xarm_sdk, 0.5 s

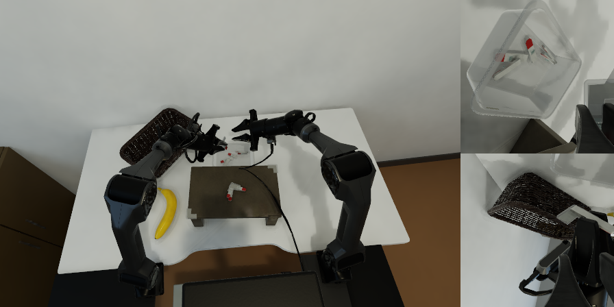R 426 -23 181, 22 82 -53, -96 8 -28, 29. L 416 30 130, 26 -69 -67, 51 -49 70, 14. Camera -108 25 924, 52 -2 -85, -7 -100 -2
right.set_servo_cartesian([426.2, -23.3, 181.3, -152.0, 53.2, -71.6])
right.set_gripper_position(248)
left.set_servo_cartesian([416.0, 29.8, 129.8, 133.7, 13.0, 32.8])
left.set_gripper_position(123)

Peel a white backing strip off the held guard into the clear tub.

right.set_servo_cartesian([421.5, -29.6, 163.2, -135.5, 45.2, -54.2])
right.set_gripper_position(252)
left.set_servo_cartesian([432.4, 18.9, 135.9, 145.4, 29.8, 72.2])
left.set_gripper_position(0)
